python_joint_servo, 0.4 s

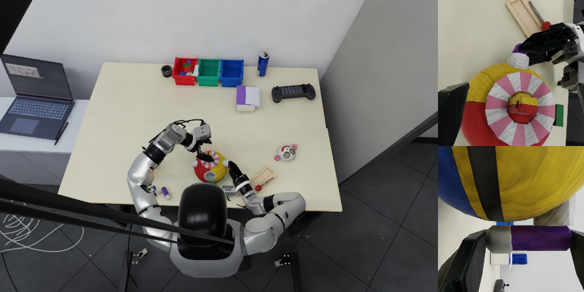R joints -55 -53 104 -18 -3 41 -57, 308 -69 84, 86 51 0, 0 -1 100, 60. L joints -92 45 -59 21 -53 53 -64, 326 10 191, -4 -72 -69, -96 -15 22, 83. Camera -110 -47 1058, 47 3 -88, 2 -100 -2
right.servo_j([-0.967, -0.932, 1.816, -0.316, -0.057, 0.708, -1.002])
right.gripper.move(0.060)
left.servo_j([-1.607, 0.788, -1.027, 0.365, -0.918, 0.918, -1.110])
left.gripper.move(0.083)

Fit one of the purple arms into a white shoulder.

right.servo_j([-0.966, -0.933, 1.820, -0.318, -0.059, 0.709, -1.006])
right.gripper.move(0.024)
